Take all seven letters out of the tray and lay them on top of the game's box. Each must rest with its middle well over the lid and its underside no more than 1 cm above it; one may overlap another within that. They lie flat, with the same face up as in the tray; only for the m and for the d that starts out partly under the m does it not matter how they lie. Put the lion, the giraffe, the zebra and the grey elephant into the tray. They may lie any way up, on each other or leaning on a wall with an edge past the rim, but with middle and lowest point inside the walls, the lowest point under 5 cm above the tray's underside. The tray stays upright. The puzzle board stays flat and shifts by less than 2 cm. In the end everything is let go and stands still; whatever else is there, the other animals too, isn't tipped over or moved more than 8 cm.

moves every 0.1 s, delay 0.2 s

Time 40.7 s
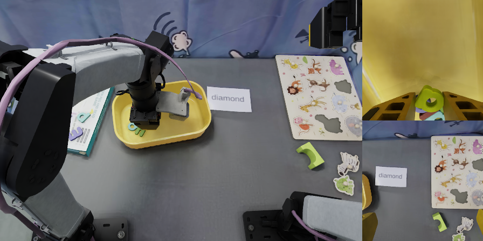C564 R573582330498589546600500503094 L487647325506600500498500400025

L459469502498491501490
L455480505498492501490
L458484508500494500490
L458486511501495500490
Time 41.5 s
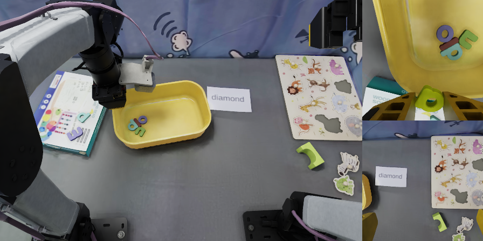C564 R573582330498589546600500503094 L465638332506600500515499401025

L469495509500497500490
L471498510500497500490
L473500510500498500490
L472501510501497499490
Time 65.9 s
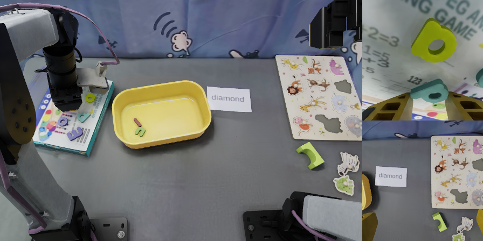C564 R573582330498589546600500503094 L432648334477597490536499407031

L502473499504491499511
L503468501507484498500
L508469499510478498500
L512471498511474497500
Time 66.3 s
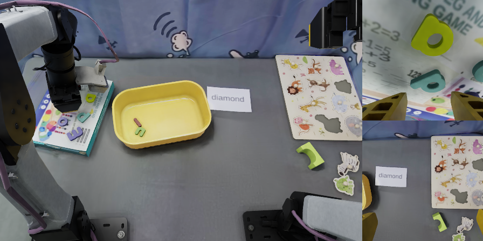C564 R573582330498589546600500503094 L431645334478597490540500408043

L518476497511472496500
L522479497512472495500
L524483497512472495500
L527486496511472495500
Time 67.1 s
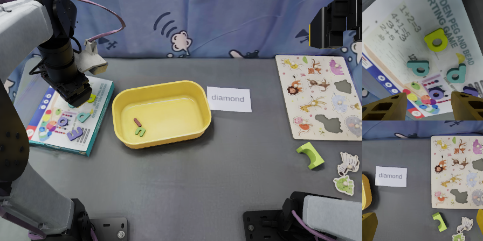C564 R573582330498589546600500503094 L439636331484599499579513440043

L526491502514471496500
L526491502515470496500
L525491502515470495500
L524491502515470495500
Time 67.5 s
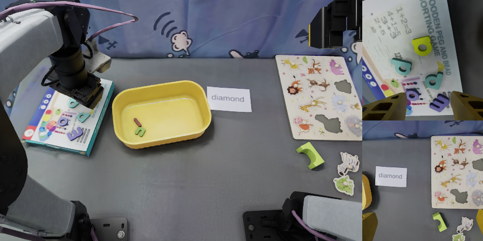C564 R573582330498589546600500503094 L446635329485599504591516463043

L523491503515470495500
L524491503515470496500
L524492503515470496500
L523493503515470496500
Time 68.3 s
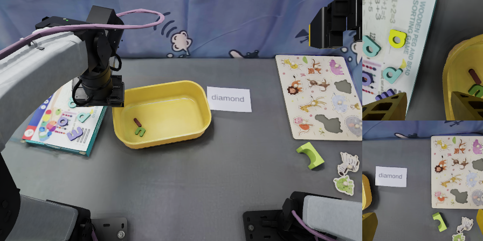C564 R573582330498589546600500503094 L460635326485597516598513516043

L518497503516469497500
L516497503515470498500
L511496504513476498500
L509497505511481499500
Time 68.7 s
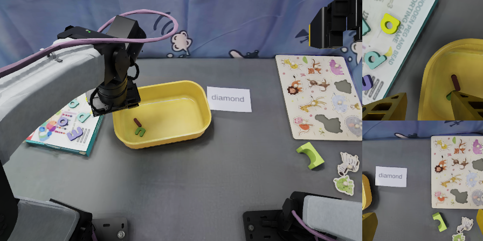C564 R573582330498589546600500503094 L466636325482596521591508541043

L507499504509486499500
L508499503508489500500
L509501502507490500500
L509501502506491500500
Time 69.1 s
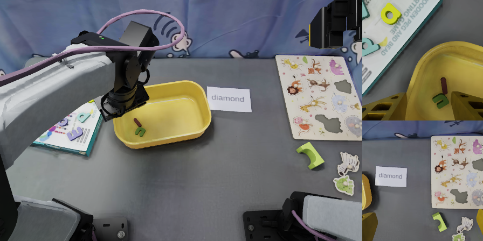C564 R573582330498589546600500503094 L468636325480595525584504554043

L508502502506491500500
L506502502505492501500
L504501502504494501500
L502500503503496501500
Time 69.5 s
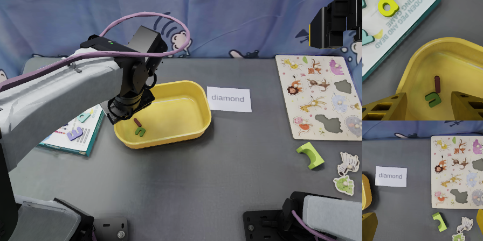C564 R573582330498589546600500503094 L471637324479594527580501560043

L501499503503498501500
L501499503503498501500
L501499503502499501500
L501499502
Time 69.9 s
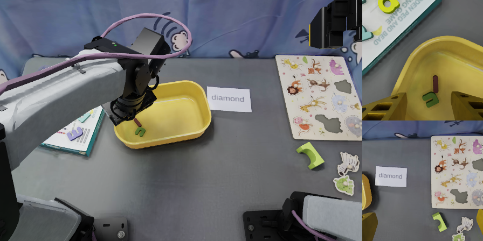C564 R573582330498589546600500503094 L471637325478594527578500562043

hold
hold
hold
hold
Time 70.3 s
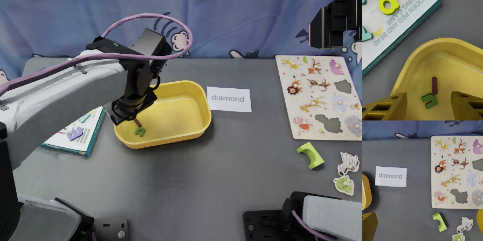C564 R573582330498589546600500503094 L471637325477593528578500563043

hold
L503508500499500499476
L505517500498501499476
L508528500497501498487
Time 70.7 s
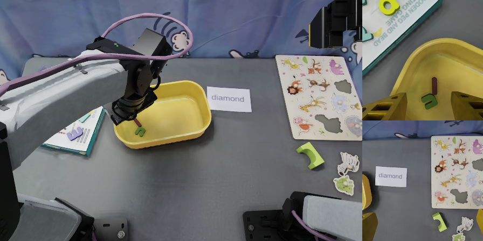C564 R573582330498589546600500503094 L471637325477593528578500563033

L509532498496501497500
L509528499497501496500
L509522500499501495500
L509518501500501495500
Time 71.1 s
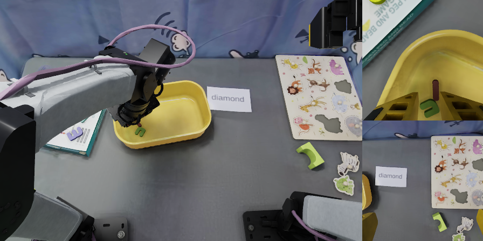C564 R573582330498589546600500503094 L472646325476594525578504562020

L508517500499501495500
L507515499499501496500
L506512498498501496500
L505510498499501496500
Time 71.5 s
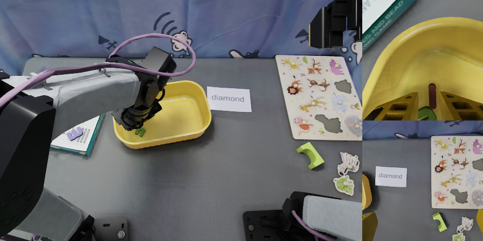C564 R573582330498589546600500503094 L474651325478594525579502562020

L505511498499501497500
L504512497498500497500
L504512497498500498500
L504509497498500498500
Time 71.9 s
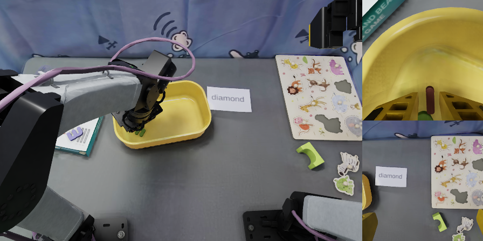C564 R573582330498589546600500503094 L474654325479594525579501562020

L503506497
L503504497
L502503496
L502503496
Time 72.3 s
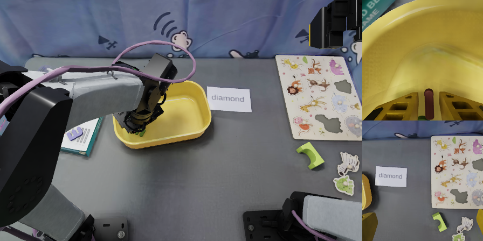C564 R573582330498589546600500503094 L475655326479594525579501562020

L502503496
L502503496
L501502497
L501501498
L500501499
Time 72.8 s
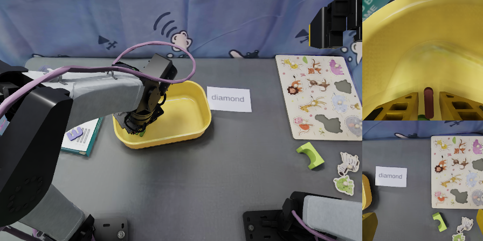C564 R573582330498589546600500503094 L475656325480595524579500562020

hold
hold
hold
hold
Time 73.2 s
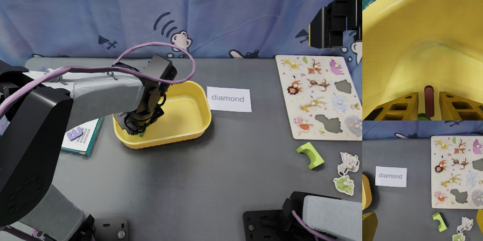C564 R573582330498589546600500503094 L475656325481595524579500562020

L499500500500500500480
L499499500500500500480
L500500500500500500494
L500499500500500500494
L500499500501500500494
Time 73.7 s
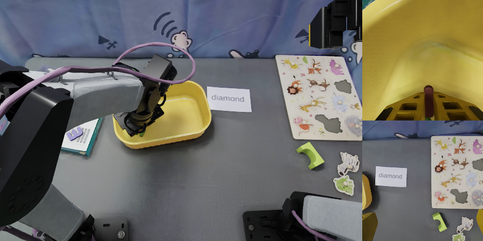C564 R573582330498589546600500503094 L475656325481595524579500562007

L500494500
L500489500
L500479501
L500468501
L501453503
L501444503
L485446498500502500494
L469451491
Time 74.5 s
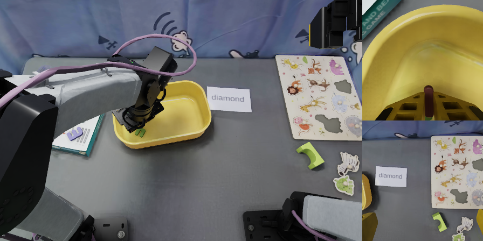C564 R573582330498589546600500503094 L476646326482595525579499562007

L455468487497503501494
L451481488497504502494
L455492489498506501494
L457499488497508501494
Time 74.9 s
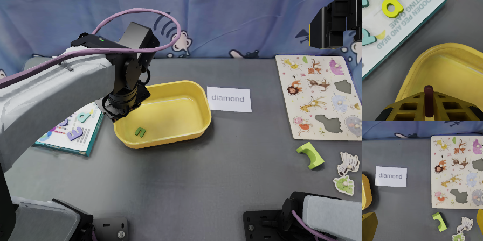C564 R573582330498589546600500503094 L465635325482595526578497563007

L458499490499508501494
L459497494501508500494
L460496496502508500494
L460496499503509500494
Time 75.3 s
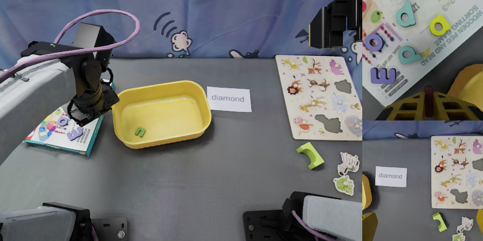C564 R573582330498589546600500503094 L449636320481596522578501562007

L460496500503509500494
L460496500503510500494
L460496501504510500494
L464496502504510500494
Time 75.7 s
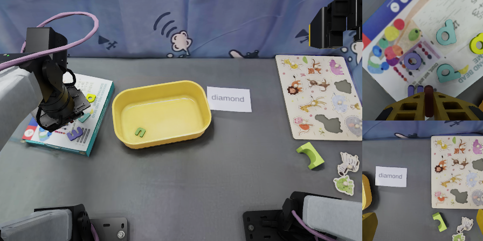C564 R573582330498589546600500503094 L435637318482596521579501561007

L466500502504510501494
L470504503504509501494
L474507504503508501494
L483511505503508501494
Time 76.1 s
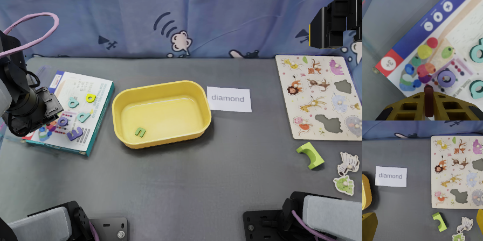C564 R573582330498589546600500503094 L423638316483596522581500558007

L490512507504507501494
L494511508504506501494
L494509509504504501494
L494504509504503501494
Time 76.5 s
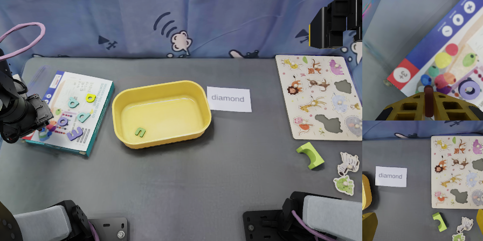C564 R573582330498589546600500503094 L419643315485596522584501555007

L495503508504502501494
L496504507504502501494
L496506506504501501494
L496507506503501501494
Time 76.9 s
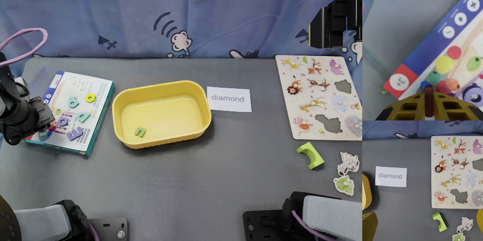C564 R573582330498589546600500503094 L419646316485596523585501553007

L496504506503501501494
L496500507504501501494
L496497506504501502494
L496497506504501501494
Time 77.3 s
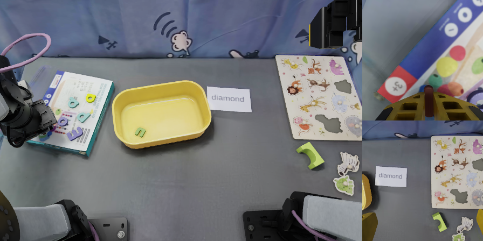C564 R573582330498589546600500503094 L419648316485596523585500553007

L496496505503501501494
L496496505503501501494
L497496505
L498497504
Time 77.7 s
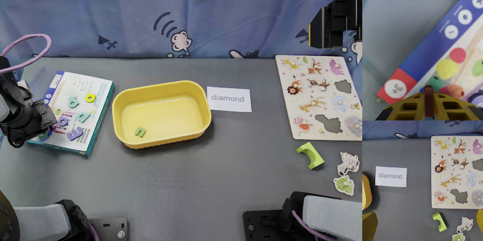C564 R573582330498589546600500503094 L418648316485596524585500553007

L499497503
L499497502
L499498501
L499498501
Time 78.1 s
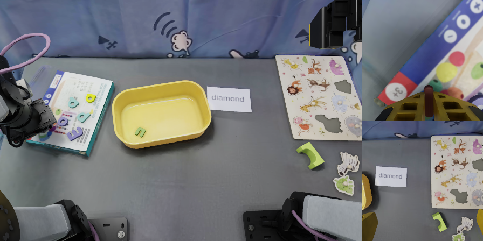C564 R573582330498589546600500503094 L418648317485596525585500552007

L499498501
L500498501
L500498501
L500498501
L500498501
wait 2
L500490501500500500514
L500481501500500500513
L506470500498506500510
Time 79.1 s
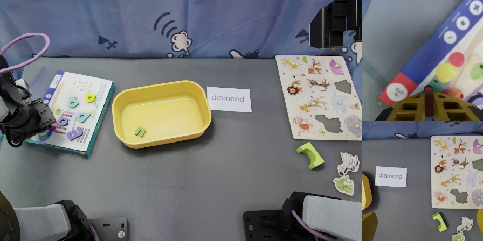C564 R573582330498589546600500503094 L418648317485595526585500552008

L514466498496512499500
L530475494492518499500
L544485492490521498500
L539497489489517497500
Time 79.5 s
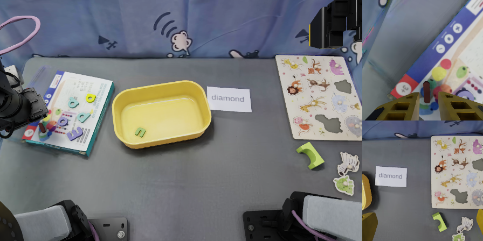C564 R573582330498589546600500503094 L418636320484594530589501546018

L538500489489516498500
L538500491490517499500
L533500494492515499500
L535499494493516500500
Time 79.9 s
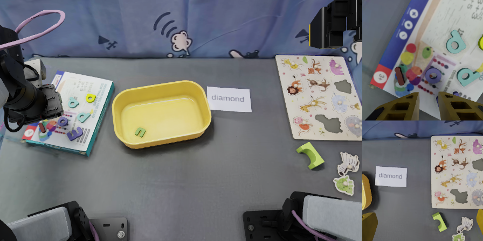C564 R573582330498589546600500503094 L432634319492596525596501528018

L536498495493516500500
L531498495493514500500
L533498495493515500500
L535500494492515501500
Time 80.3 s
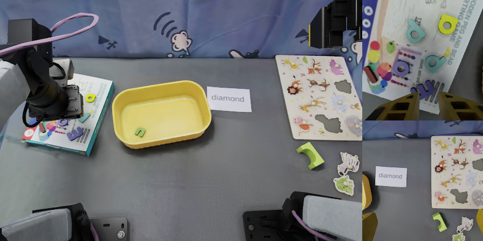C564 R573582330498589546600500503094 L444633320497597522600502509018

L530502494491513501500
L533504494491515501500
L533504494490515501500
L528504494491513501500
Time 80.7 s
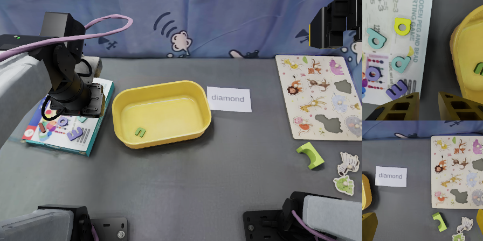C564 R573582330498589546600500503094 L455631320500598520600502493018

L531506494491514501500
L529508493491513501500
L528509494491514502500
L525511494492512502500
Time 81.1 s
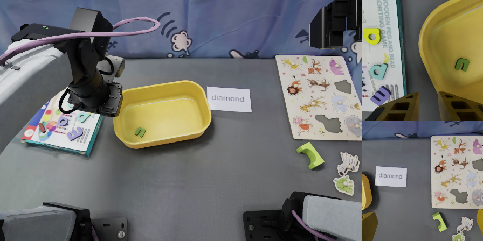C564 R573582330498589546600500503094 L465632320502599515598501479018

L519512494493509501500
L516512494494507501500
L513511495495506501500
L512510496496505501500
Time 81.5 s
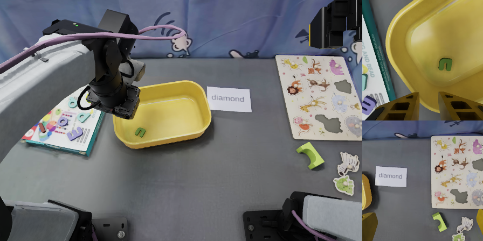C564 R573582330498589546600500503094 L472634320502599511595501468018

L511509498496504501500
L511509498496504501500
L511510498496504501500
L510509498497504500500
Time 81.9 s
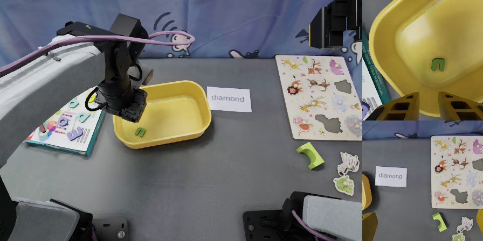C564 R573582330498589546600500503094 L475635319502600509593501464018

L507507498497503500500
L504506498497502500500
L503506497497501501500
L503506497497501501500
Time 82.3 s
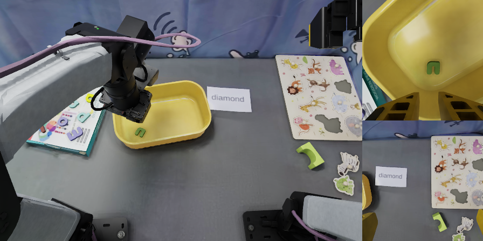C564 R573582330498589546600500503094 L477636320503600509593500462018

L503506497497501501500
L502505498497501501500
L501503499
hold
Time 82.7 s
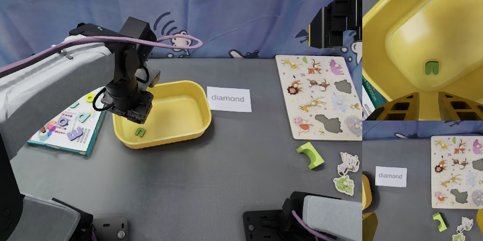C564 R573582330498589546600500503094 L477637319502600507592500461018

hold
hold
L501509499501500499515
L501518500502500499515
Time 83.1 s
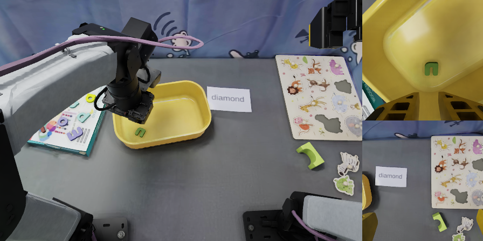C564 R573582330498589546600500503094 L478638319502600506592500461018

L502529499503500499508
L502534499504500499500
L502530502504500498500
L502525505505499498500
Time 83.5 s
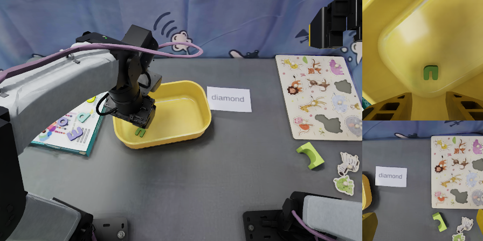C564 R573582330498589546600500503094 L478642319503600507592500460032

L502521506504499498500
L501519503503499499500
L501517501
L500514500
